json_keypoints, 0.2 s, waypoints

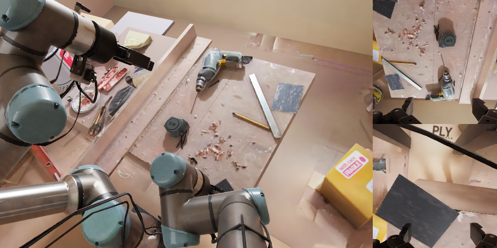R 236 87 42, 19 -1 -98, -13 99 -4, 87. L 369 298 412, 48 1 -88, -1 100 0, 88. Camera 91 -192 846, 32 50 -81, 54 -80 -27
{"right": {"points": [213.5, 89.0, 160.0, 243.6, 34.3, 44.3, 229.3, 140.6, 40.2]}, "left": {"points": [311.4, 297.1, 517.0, 367.9, 352.1, 411.7, 369.4, 244.6, 411.3]}}

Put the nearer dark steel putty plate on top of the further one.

{"right": {"points": [218.5, 91.5, 150.6, 241.4, 35.7, 33.8, 226.2, 141.8, 29.4]}}
